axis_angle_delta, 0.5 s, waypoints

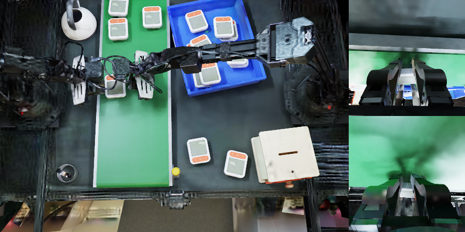R 36 146 62, -5 61 -79, -100 -9 -1, 11. L 28 235 56, 4 -57 -82, 100 7 0, 13. Camera -304 11 989, 24 -1 -97, -2 -100 0

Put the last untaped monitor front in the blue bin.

right position: -0.3 0.6 1.3; rotation: 0.99 -0.12 0.05 1.6; gripper: 1.1
left position: 0.2 -1.6 1.8; rotation: -0.97 -0.22 0.06 3.1; gripper: 1.4
